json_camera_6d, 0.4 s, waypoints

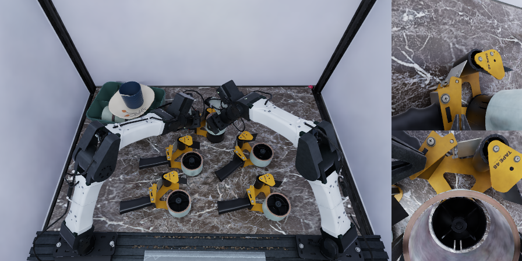R 86 -34 947, -33 21 92, 75 -53 39, 85. L 4 -44 975, 44 -6 90, 89 -11 -44, 3. Camera 860, -2 -57 -82
{"right": {"position": [0.086, -0.034, 0.947], "rotation": [-0.566, -0.824, -0.021, 0.754, -0.527, 0.392], "gripper": 0.085}, "left": {"position": [0.004, -0.044, 0.975], "rotation": [-0.122, -0.993, -0.005, 0.889, -0.107, -0.445], "gripper": 0.003}}

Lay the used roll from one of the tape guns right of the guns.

{"right": {"position": [0.100, -0.051, 0.925], "rotation": [-0.547, -0.837, -0.034, 0.768, -0.517, 0.376], "gripper": 0.068}, "left": {"position": [-0.001, -0.035, 0.981], "rotation": [-0.118, -0.993, 0.017, 0.898, -0.114, -0.425], "gripper": 0.002}}
